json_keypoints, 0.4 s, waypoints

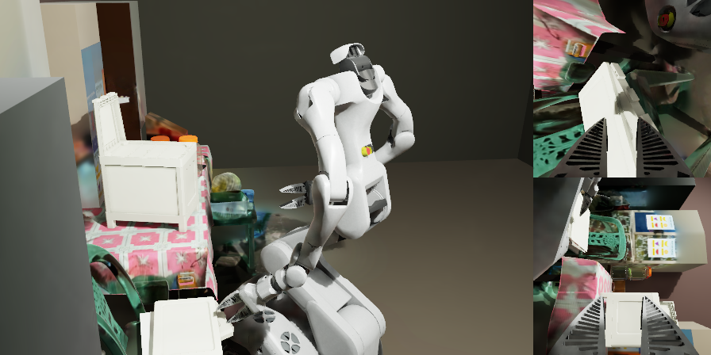R 148 -45 128, 44 90 0, 0 1 100, 61. L 32 451 -120, 72 29 -63, -59 -24 -77, 50. Base. Camera -1025 1551 945, 58 -74 -34, -78 -62 0
{"right": {"points": [95.5, -153.2, 129.1, 147.9, -45.5, 87.9, 147.8, -45.0, 169.1]}, "left": {"points": [-54.5, 415.9, -44.5, 11.4, 442.2, -147.4, 52.1, 459.0, -93.5]}, "base": [0.0, 0.0, 0.000]}

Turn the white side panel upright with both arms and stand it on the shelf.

{"right": {"points": [94.7, -152.8, 129.0, 147.5, -45.3, 87.4, 147.7, -45.0, 169.8]}, "left": {"points": [-77.2, 400.8, -67.8, -2.8, 428.5, -167.1, 38.8, 444.8, -95.8]}}
